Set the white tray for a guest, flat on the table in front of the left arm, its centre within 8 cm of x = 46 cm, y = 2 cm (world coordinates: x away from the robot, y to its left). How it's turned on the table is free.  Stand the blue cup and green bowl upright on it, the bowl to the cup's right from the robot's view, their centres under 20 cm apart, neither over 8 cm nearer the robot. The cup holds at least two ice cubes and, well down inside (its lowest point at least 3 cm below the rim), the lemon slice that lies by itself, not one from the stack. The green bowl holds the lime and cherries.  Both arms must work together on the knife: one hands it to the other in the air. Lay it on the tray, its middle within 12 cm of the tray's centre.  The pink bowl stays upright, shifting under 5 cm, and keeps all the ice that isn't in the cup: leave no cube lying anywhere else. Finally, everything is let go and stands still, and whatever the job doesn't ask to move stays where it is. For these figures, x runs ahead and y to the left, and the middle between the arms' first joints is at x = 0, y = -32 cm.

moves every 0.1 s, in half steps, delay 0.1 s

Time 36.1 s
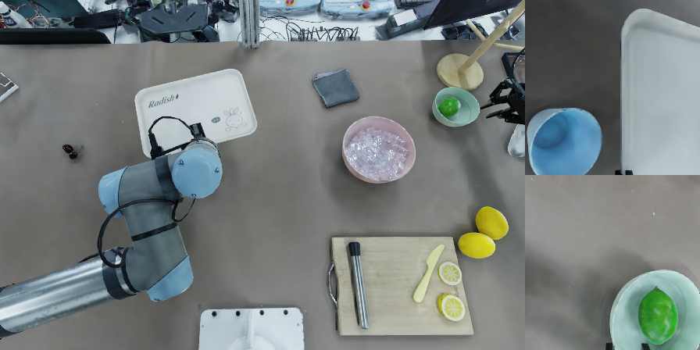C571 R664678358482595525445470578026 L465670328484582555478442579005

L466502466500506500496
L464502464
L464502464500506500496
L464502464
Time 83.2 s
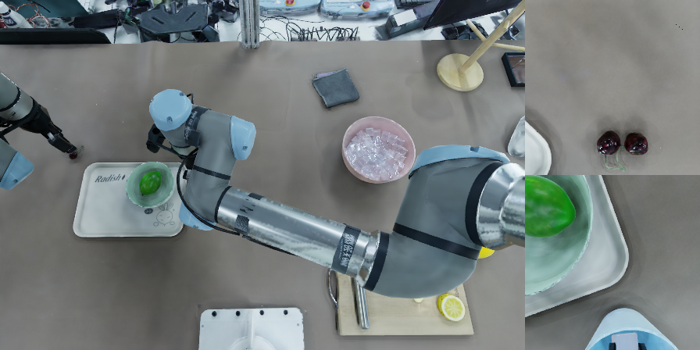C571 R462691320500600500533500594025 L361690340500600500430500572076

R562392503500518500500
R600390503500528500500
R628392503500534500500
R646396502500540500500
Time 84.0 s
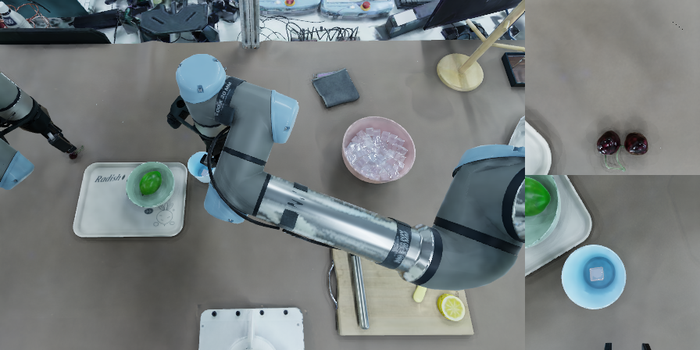C571 R481668320500600500552500586027 L361690340500600500430500572076

R586450502500522500500
R560468501500516500500
R536482502500508500500
R520492501
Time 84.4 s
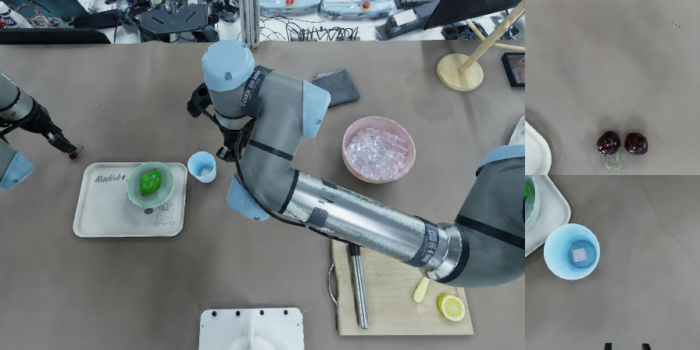C571 R492662320500600500560500580027 L361690340500600500430500572076

R512496503
R510500503
R506500502
R504500502
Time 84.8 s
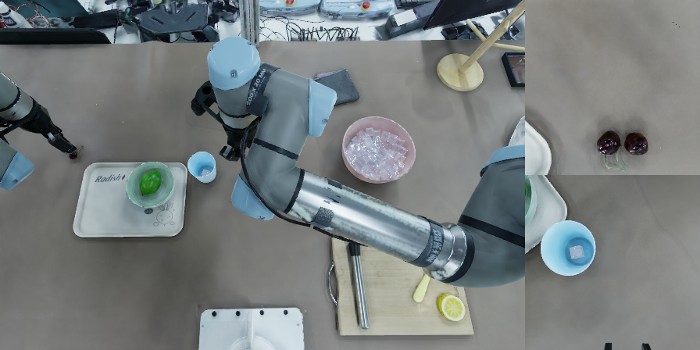C571 R493661320500600500560500580027 L361690340500600500430500572076

hold
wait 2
R516508503500504498500
R563524511500512498500
R633546523500526498500
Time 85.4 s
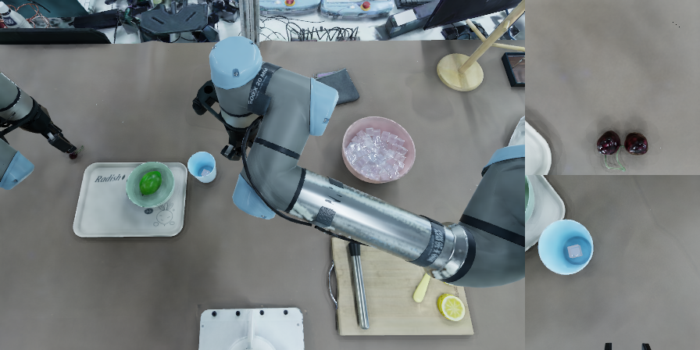C571 R494661320500600500561500579027 L361690340500600500430500572076

R711562529500540500500
R777570526500552500500
R733554518500544500500
R762546508500548500500
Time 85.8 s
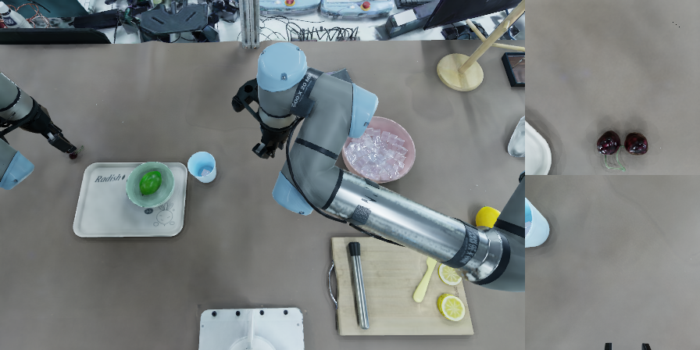C571 R516668323501600500572499570027 L361690340500600500430500572076

R773534492500552502500
R717522489500540502500
R721514479500542502500
R700504472500540502500
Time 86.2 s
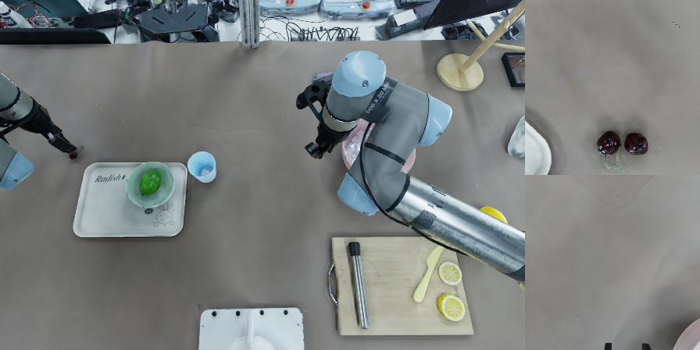C571 R547673324501600500584500554027 L361690340500600500430500572076

R666500473500534502500
R617498478500524500500
R571498486500514500500
R536498492500508500500
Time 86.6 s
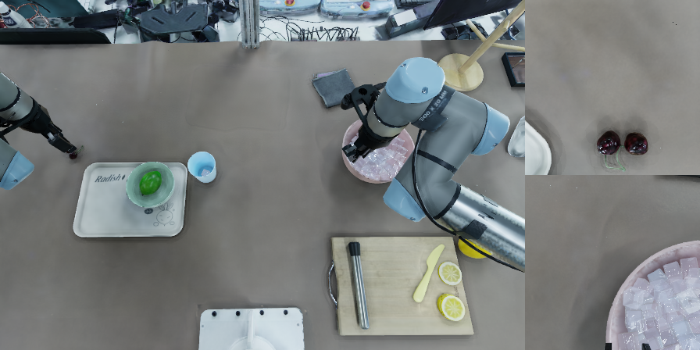C571 R568674321500600500591500542027 L361690340500600500430500572076

R516498497
R506498498
hold
hold
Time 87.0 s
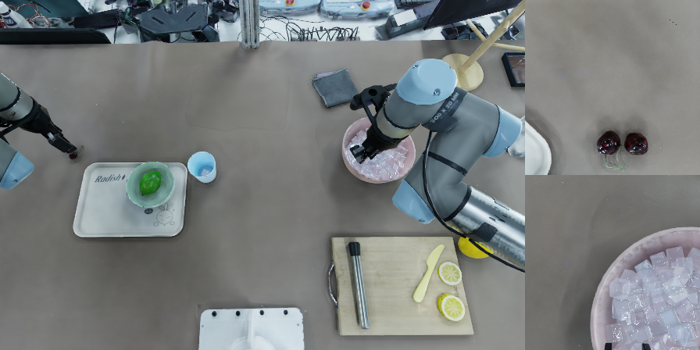C571 R571673320500600500592500539027 L361690340500600500430500572076

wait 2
R494510506500498500500
R491520512
R489530515500496500500
R489528513
R489530513
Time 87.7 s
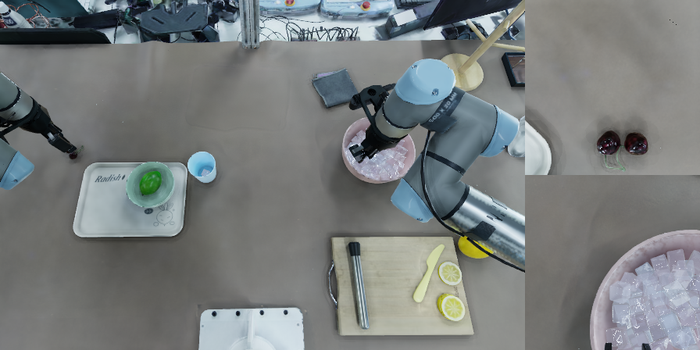C571 R570675321500600500592500539027 L361690340500600500430500572076

R489530511500496500500
R489530509
R491530510
R492528508
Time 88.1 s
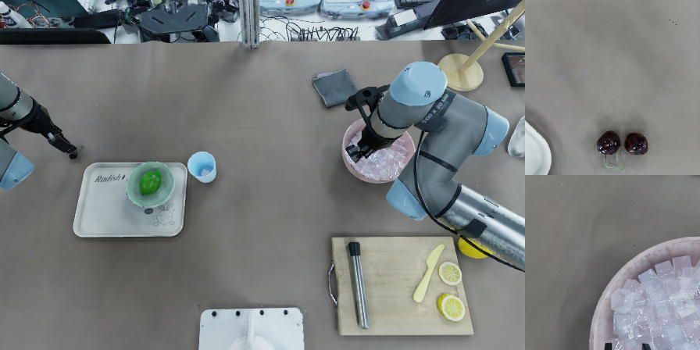C571 R569678323500600500591500541027 L361690340500600500430500572076

R494526506
R494526506
R496524504
R496522504
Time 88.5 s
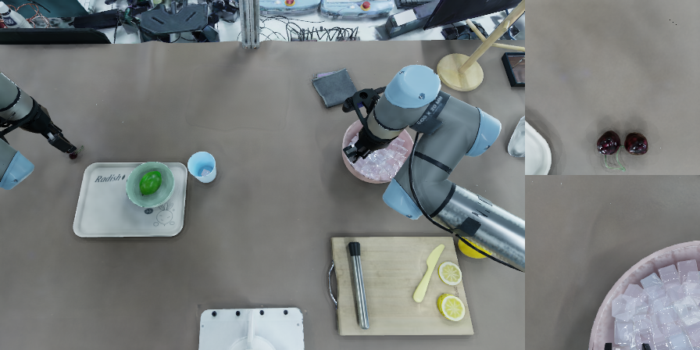C571 R569681323500600500591500541027 L361690340500600500430500572076

R496520502
R496518502
R496516500
R498514500
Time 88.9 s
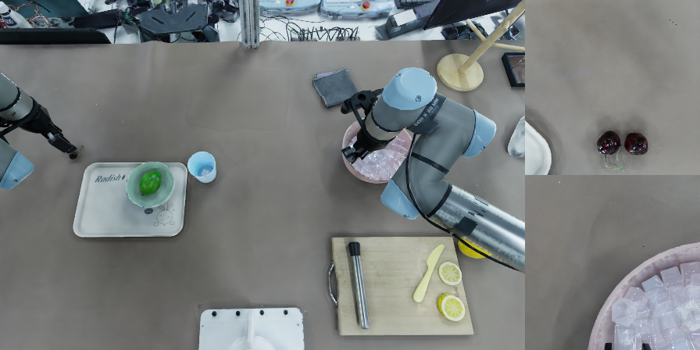C571 R569683324500600500591500541027 L361690340500600500430500572076

R498514500
R498514500
R498512500
R498512500
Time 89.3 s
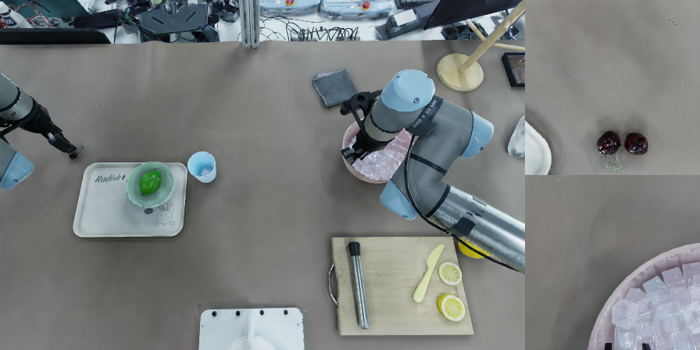C571 R569685324500600500591500541027 L361690340500600500430500572076

R498512500
R498512500
R498512500
R498512498
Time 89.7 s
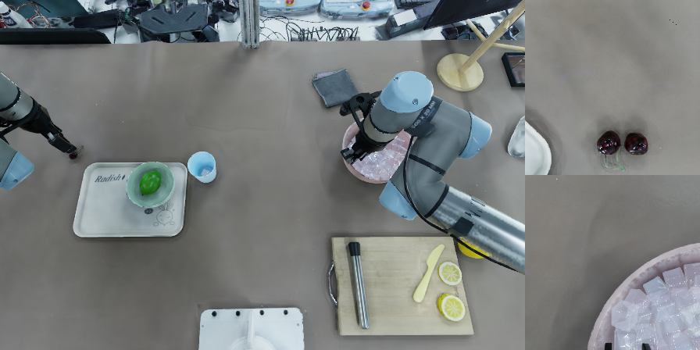C571 R569686324500600500591500541027 L361690340500600500430500572076

R498510498
R498510498
R498510498
R498510498
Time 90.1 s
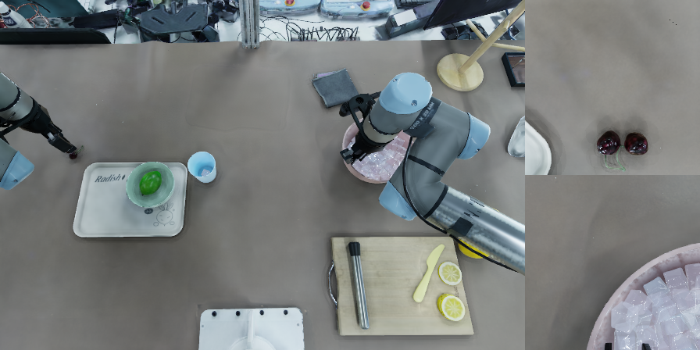C571 R569687324500600500591500541027 L361690340500600500430500572076

R498510498
R498508498
R496506500500498500473
R496504500500498500473
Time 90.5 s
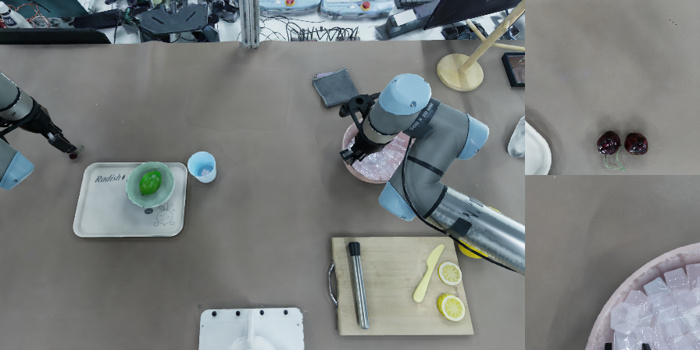C571 R569687324500600500591500541027 L361690340500600500430500572076

R496504500500498500473
R496502500
R498502500500498500481
R498502500500500500481
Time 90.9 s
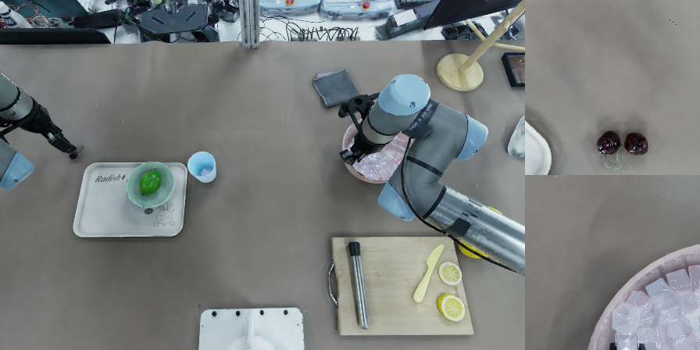C571 R568688324500600500591500542019 L361690340500600500430500572076

R500502500500500500481
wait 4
R502478498
R502456498
R500426498
R500404500
R474394499
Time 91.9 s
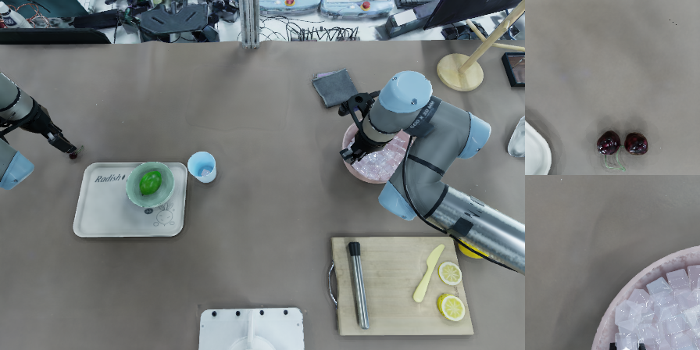C571 R568684324500600500591500542019 L361690340500600500430500572076

R448388497
R408386493500504500490
R378388492
R370396489
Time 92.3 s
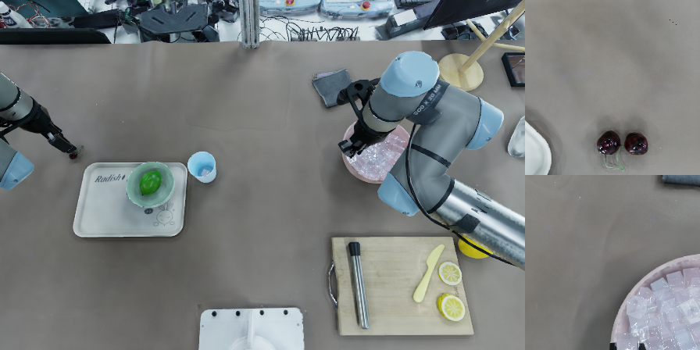C571 R562671323500600500591500542019 L361690340500600500430500572076

R370408487500504500490
R404432491
R436456493
R466474496
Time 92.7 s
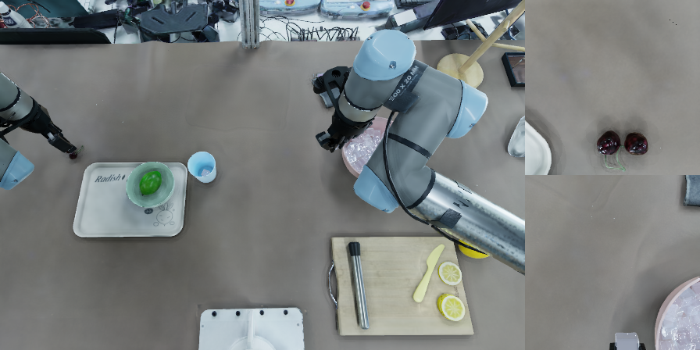C571 R547660322500600500591500540019 L361690340500600500430500572076

R484486497
R492492500
R496494500
hold
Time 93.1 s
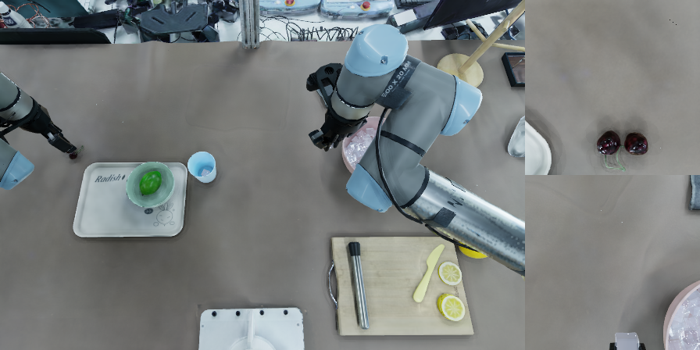C571 R544658322500600500592500540019 L361690340500600500430500572076

hold
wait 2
R490506503
R457520510
R407538515500502498490
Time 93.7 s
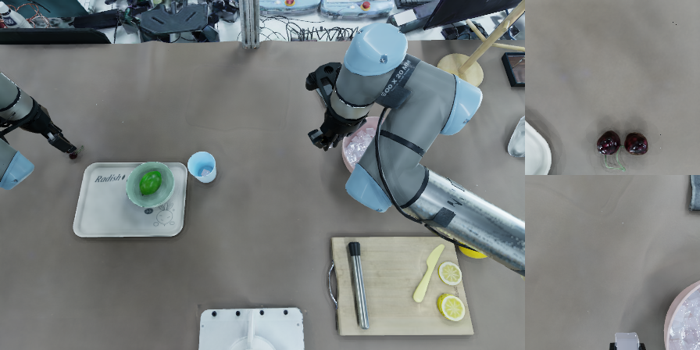C571 R544658322500600500592500540019 L361690340500600500430500572076

R347560520
R289574517500506498490
R239582508500506498490
R288564501
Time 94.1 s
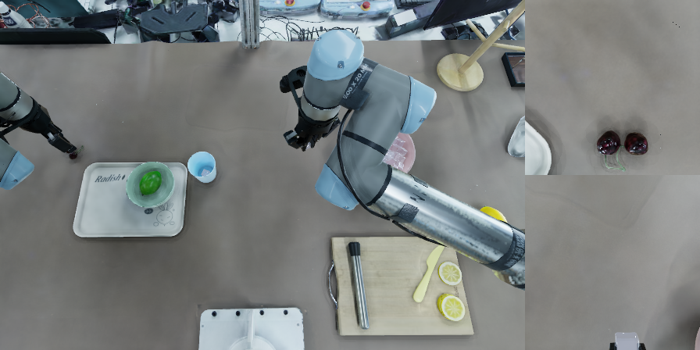C571 R528664324500600500592500539019 L361690340500600500430500572076

R266560486500506500490
R253552471
R303540472
R292534459500504502490
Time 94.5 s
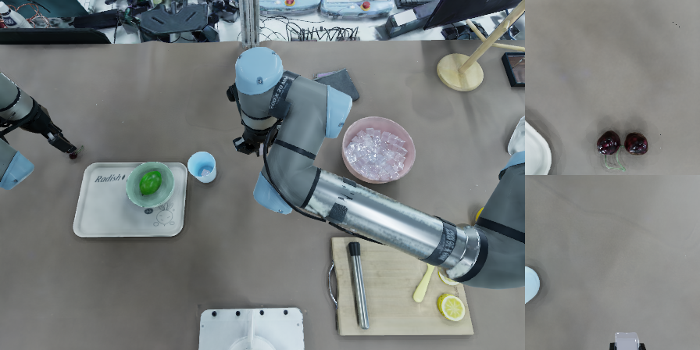C571 R499671323501600500593499537019 L361690340500600500430500572076

R298528451
R310522448500504502490
R344514454
R394510464
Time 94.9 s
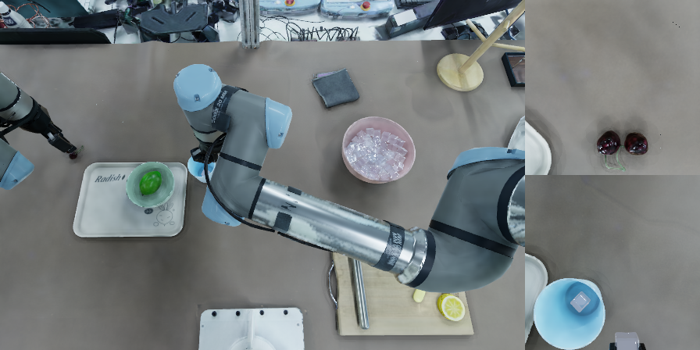C571 R475675318500600500594500535019 L361690340500600500430500572076

R437506477
R467504488
R484502493
R492502498
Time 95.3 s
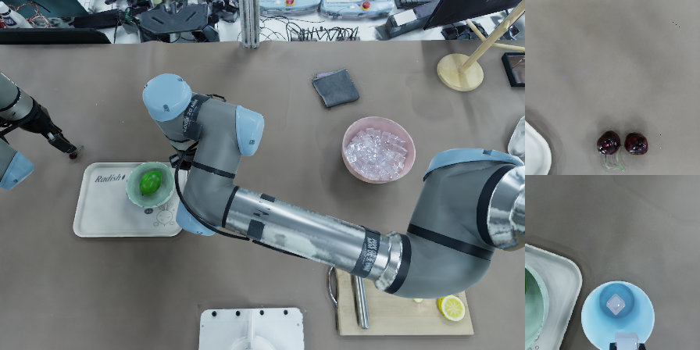C571 R465675315500600500594500535019 L361690340500600500430500572076

R496502498
hold
hold
hold
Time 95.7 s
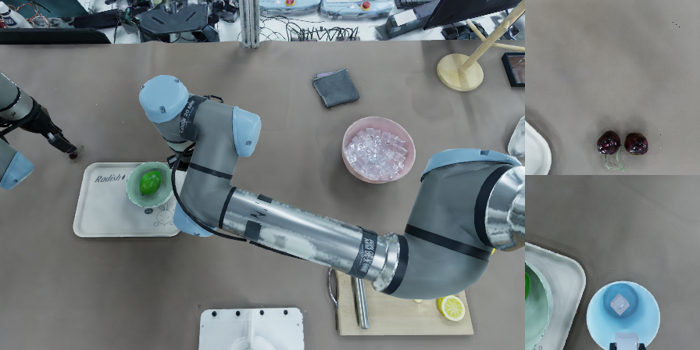C571 R464676315500600500594500535019 L361690340500600500430500572076

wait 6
R504502502
hold
hold
hold
hold
hold
R496508508
R493518516
R491524522
R487526523
R487528521
R487530519
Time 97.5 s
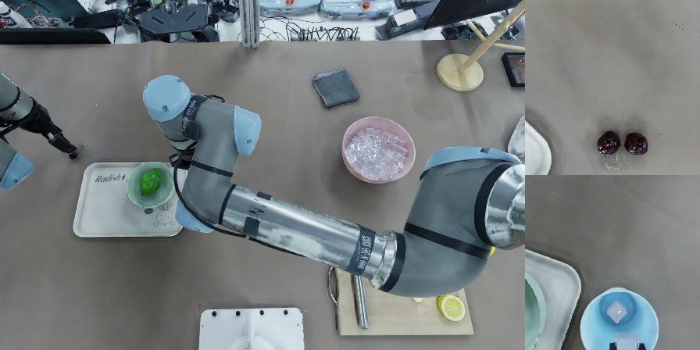C571 R464679317500600500594500534019 L361690340500600500430500572076

R489522513
R489522509
R492520508
R492522506
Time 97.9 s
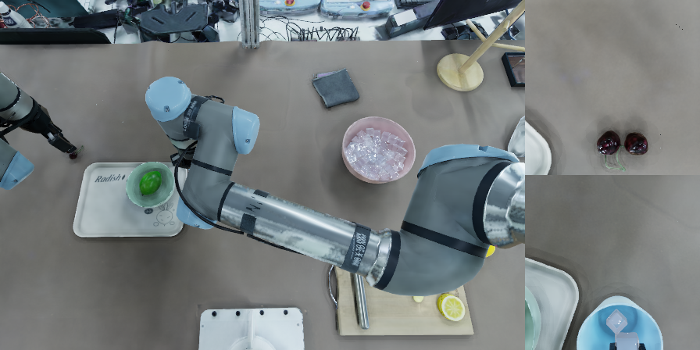C571 R464682319500600500594500534019 L361690340500600500430500572076

R492520504
R492520502
R492518500
R492518498
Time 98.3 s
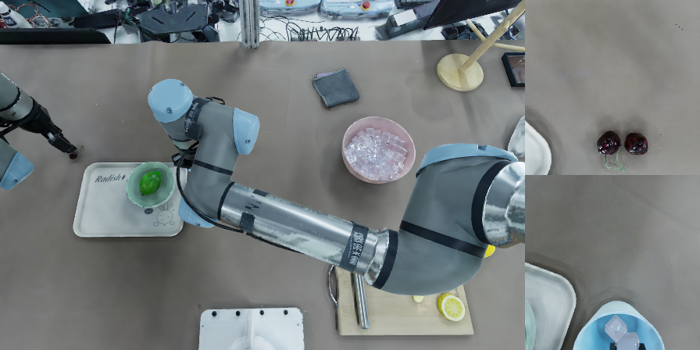C571 R464685320500600500594500534019 L361690340500600500430500572076

R492516496
R492514496
R492512496
R492510496
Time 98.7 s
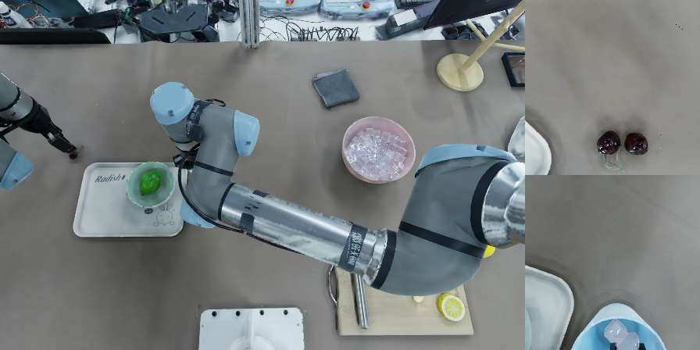C571 R464687320500600500594500534019 L361690340500600500430500572076

R492510496
R492508496
R492508496
R492506496
